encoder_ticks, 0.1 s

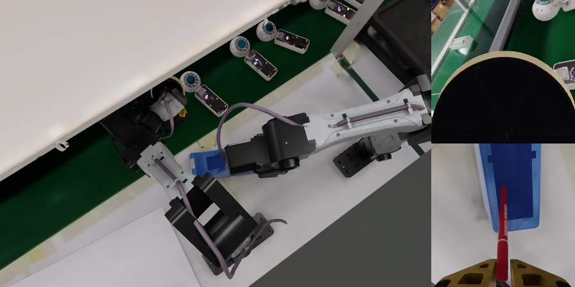R joints 67 104 93 -83 7 8, 142 57 160, 7 -11 -99, 86 -50 12, 9. L joints 11 100 58 -5 55 76, 425 174 145, 54 -73 -42, -81 -30 -51, 88. Camera 98 243 896, 19 -13 -97, -57 -82 0
2810,3235,3110,1100,2125,2141,9,2168,3191,2713,1991,2674,2909,88

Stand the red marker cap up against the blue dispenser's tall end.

2813,3229,3107,1108,2131,2147,0,2183,3130,2579,2173,2721,2807,76
